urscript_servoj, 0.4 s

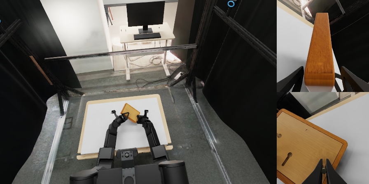R joints -19 0 8 -72 -37 3 30, 574 -84 67, 82 42 -38, 17 -82 -55, 6. L joints 24 3 -6 65 53 -11 -35, 584 21 101, 73 -65 -23, -24 -55 80, 58. Camera -113 -51 1202, 65 -4 -76, -11 -99 -3
servoj([-0.3400, -0.0014, 0.1446, -1.2502, -0.6376, 0.0515, 0.5214]) # right
rq_move(241) # right
servoj([0.4174, 0.0579, -0.1076, 1.1331, 0.9326, -0.1848, -0.6052]) # left
rq_move(106) # left

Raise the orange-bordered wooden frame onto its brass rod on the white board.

rq_move(255) # right
servoj([0.4153, 0.0554, -0.1069, 1.1367, 0.9346, -0.1801, -0.6102]) # left
rq_move(208) # left
